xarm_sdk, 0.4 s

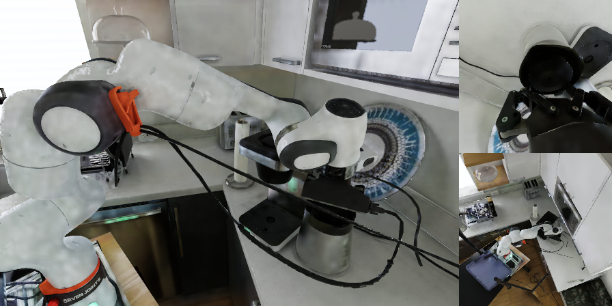R 598 -392 171, 36 7 -93, -28 96 -3, 87. Camera 26 -571 601, 61 66 -44, 72 -69 -2
arm.set_servo_cartesian([598.0, -392.3, 171.2, -177.9, 21.6, -163.1])
arm.set_gripper_position(844)

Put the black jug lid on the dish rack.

arm.set_servo_cartesian([590.4, -373.6, 169.9, -180.3, 21.8, -150.6])
arm.set_gripper_position(454)
